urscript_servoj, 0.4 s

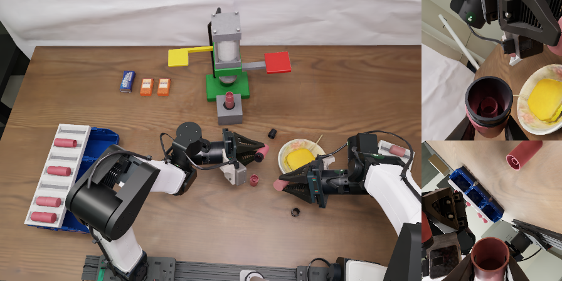R joints -5 82 39 -48 -65 41, 214 -115 142, 7 90 -42, -69 -26 -67, 25. L joints -28 107 34 64 55 62, 292 -53 160, 14 -99 -8, -58 -1 -82, 23. Camera -6 -4 856, 41 10 -90, 6 -100 -8
servoj([-0.0847, 1.4389, 0.6839, -0.8391, -1.1379, 0.7183]) # right
rq_move(187) # right
servoj([-0.4866, 1.8620, 0.6019, 1.1134, 0.9533, 1.0848]) # left
rq_move(194) # left

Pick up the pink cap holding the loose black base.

servoj([0.1641, 1.3257, 0.6220, -0.3783, -1.3101, 1.1741]) # right
rq_move(203) # right
servoj([-0.4927, 1.8365, 0.6198, 1.1009, 0.9826, 1.0863]) # left
rq_move(211) # left
